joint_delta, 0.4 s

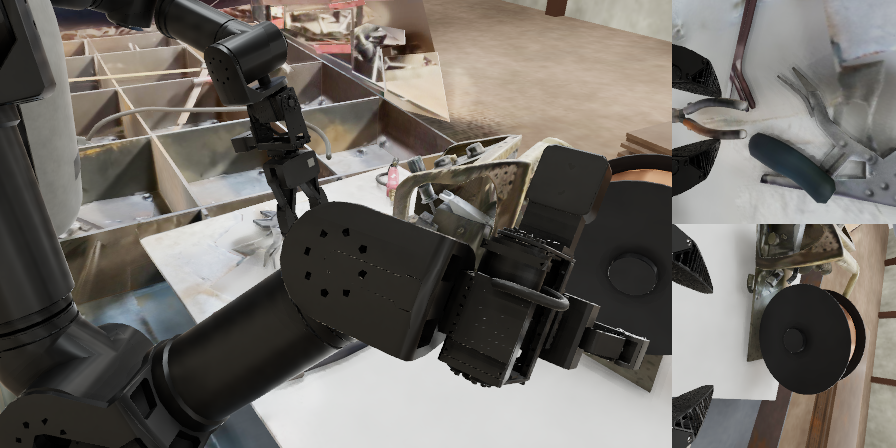R joints -9 -18 -34 -115 28 52 81, 491 -452 249, 77 30 -57, 38 -92 3, 92. L joints -75 34 -93 -97 -117 -61 7, 447 64 68, 14 -26 -96, 94 32 5, 44. Camera 66 -740 641, 40 75 -52, 88 -47 0

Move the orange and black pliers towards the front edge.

L570387602592634431303456
